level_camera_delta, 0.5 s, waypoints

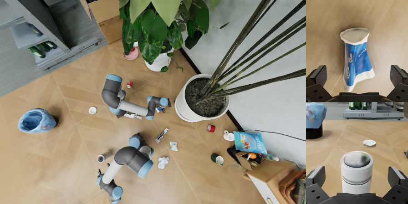R -453 1190 -343, -55 25 80, 82 0 57, 85. L 105 1318 241, 0 100 0, 28 0 -96, 85. Camera 1437, 0 97 22, 100 0 0

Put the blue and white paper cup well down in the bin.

R500500500500500500501 L498580501500489500500
